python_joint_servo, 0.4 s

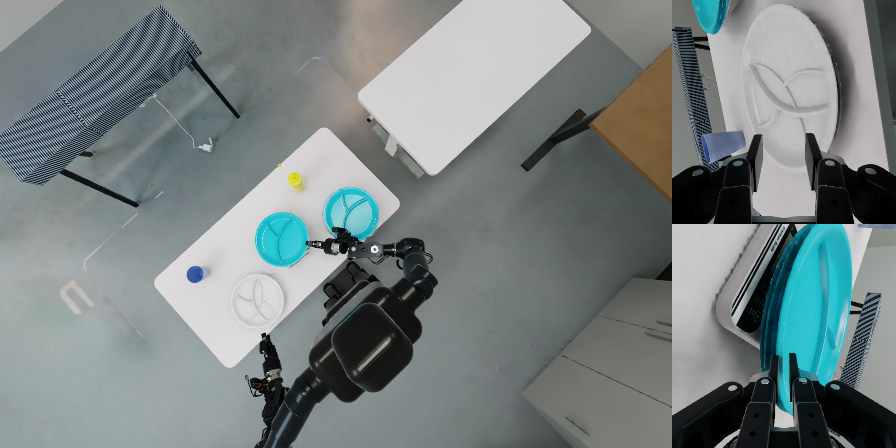R joints 12 -11 41 89 -63 -7 -22, 372 -53 85, 64 51 -58, 45 37 82, 11. L joints 39 60 -49 -99 37 8 -35, 188 370 123, 78 -24 -58, -55 17 -82, 35. Camera 261 -131 1461, 7 -6 -100, -68 -74 0
right.servo_j([0.203, -0.192, 0.710, 1.546, -1.103, -0.130, -0.389])
right.gripper.move(0.011)
left.servo_j([0.685, 1.041, -0.863, -1.733, 0.649, 0.136, -0.611])
left.gripper.move(0.035)

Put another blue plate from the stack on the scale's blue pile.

right.servo_j([0.122, -0.299, 0.732, 1.727, -1.094, -0.164, -0.429])
right.gripper.move(0.020)
left.gripper.move(0.036)
